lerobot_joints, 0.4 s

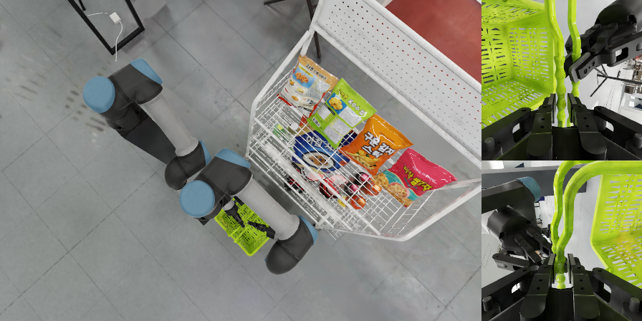R joints -265 27 55 -96 -110 -88, 68 -475 322, -42 88 -22, -1 -25 -97, 15. L joints -279 46 27 -218 -90 -95, 27 -439 325, -13 -82 -56, 0 -56 83, 17. Camera 80 -375 2031, 12 12 -99, 72 -69 0
{"right_j1.pos": -264.9, "right_j2.pos": 27.2, "right_j3.pos": 55.0, "right_j4.pos": -96.1, "right_j5.pos": -110.2, "right_j6.pos": -88.4, "right_grip.pos": 18, "left_j1.pos": -279.2, "left_j2.pos": 45.9, "left_j3.pos": 26.6, "left_j4.pos": -218.4, "left_j5.pos": -90.0, "left_j6.pos": -94.9, "left_grip.pos": 19}

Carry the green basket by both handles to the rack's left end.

{"right_j1.pos": -264.9, "right_j2.pos": 27.2, "right_j3.pos": 55.0, "right_j4.pos": -96.0, "right_j5.pos": -110.2, "right_j6.pos": -88.4, "right_grip.pos": 0, "left_j1.pos": -279.1, "left_j2.pos": 45.8, "left_j3.pos": 27.0, "left_j4.pos": -218.6, "left_j5.pos": -90.0, "left_j6.pos": -94.9, "left_grip.pos": 0}
